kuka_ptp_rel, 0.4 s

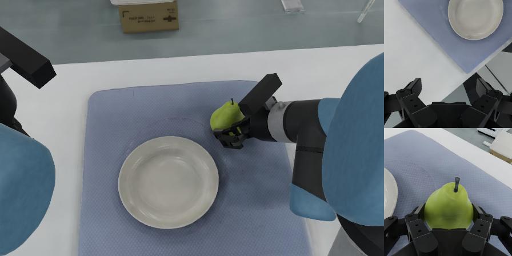R joints -194 -70 139 -186 -52 -50, 522 -93 73, 50 50 -71, 70 -71 0, 68. L joints -205 -116 115 -90 -91 18, 336 236 313, 2 -3 -100, -68 -73 1, 85. Camera 63 28 785, 53 -5 -84, -8 -100 0

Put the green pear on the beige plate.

R: PTP_REL {A1 0.03, A2 -4.29, A3 -0.63, A4 5.13, A5 -0.09, A6 0.02}
R: GRIP(28.1)
